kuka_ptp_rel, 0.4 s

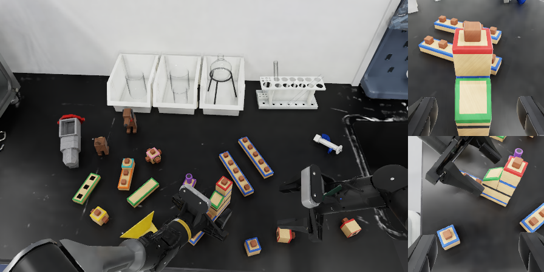R joints -1 94 -62 54 68 -108, 311 -139 170, 14 73 -67, 99 -11 9, 63. L joints -39 109 -41 0 -38 -2, 358 16 72, 73 -55 -40, -61 -80 0, 65. Camera -1 24 766, 65 3 -76, 5 -100 0

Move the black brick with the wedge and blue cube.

R: GRIP(62.2)
L: PTP_REL {A1 -0.26, A2 3.11, A3 -3.81, A4 -1.23, A5 0.86, A6 0.87}
L: GRIP(64.2)
